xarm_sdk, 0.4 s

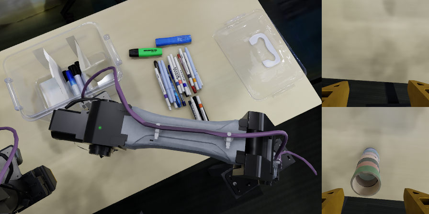R 264 68 161, 13 -1 -99, 2 -100 1, 60. L 252 294 177, 14 0 -99, 0 -100 0, 58. Camera 129 27 830, 21 -12 -97, -50 -86 0
right.set_servo_cartesian([264.1, 68.2, 161.1, 179.2, -7.7, 1.2])
right.set_gripper_position(546)
left.set_servo_cartesian([251.9, 294.2, 177.0, 179.9, -8.0, 0.0])
left.set_gripper_position(533)

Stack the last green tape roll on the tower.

right.set_servo_cartesian([251.0, -51.1, 194.7, 179.8, -8.0, 0.9])
right.set_gripper_position(548)
left.set_servo_cartesian([251.9, 294.0, 177.0, 179.9, -8.0, 0.0])
left.set_gripper_position(542)
